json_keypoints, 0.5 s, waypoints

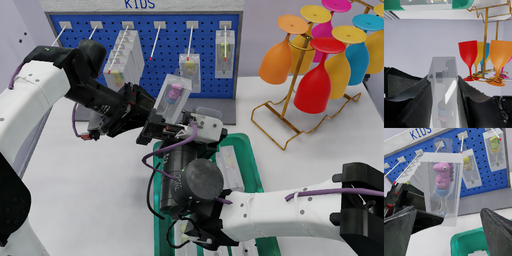R 282 55 306, 98 -1 18, 6 -92 -38, 81. L 332 102 260, 4 -71 -71, 100 6 0, 30. Camera -122 -4 751, 65 5 -76, 2 -100 -4
{"right": {"points": [164.2, 56.3, 283.7, 279.1, 101.6, 325.1, 285.3, 8.4, 286.1]}, "left": {"points": [326.5, 186.8, 344.9, 356.5, 103.6, 260.0, 307.0, 100.4, 260.2]}}

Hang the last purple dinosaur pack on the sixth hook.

{"right": {"points": [164.0, 67.9, 280.3, 279.0, 114.9, 320.1, 285.3, 20.2, 283.1]}, "left": {"points": [327.0, 186.8, 344.9, 349.8, 103.1, 260.0, 313.7, 100.9, 260.2]}}
